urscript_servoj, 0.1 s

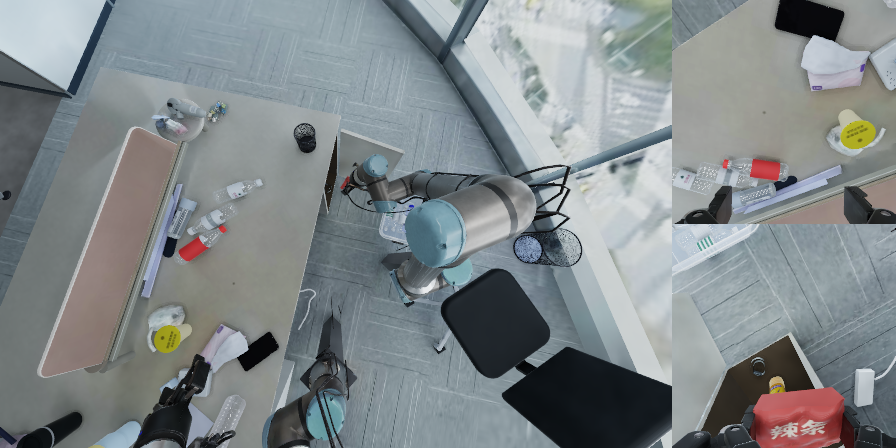R joints 65 -70 135 -165 -79 -25, 489 -332 -23, 23 10 -97, -3 99 10, 65. L joints 73 -126 111 -102 -81 -16, 373 370 430, 48 1 -88, -3 100 0, 87. Camera 304 -52 994, 10 -11 -99, -72 -69 0
servoj([1.1316, -1.2183, 2.3537, -2.8754, -1.3788, -0.4407]) # right
rq_move(66) # right
servoj([1.2704, -2.2016, 1.9403, -1.7818, -1.4191, -0.2878]) # left
rq_move(1) # left

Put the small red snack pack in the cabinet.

servoj([0.9895, -1.0904, 2.5376, -3.1569, -1.3571, -0.5848]) # right
rq_move(0) # left
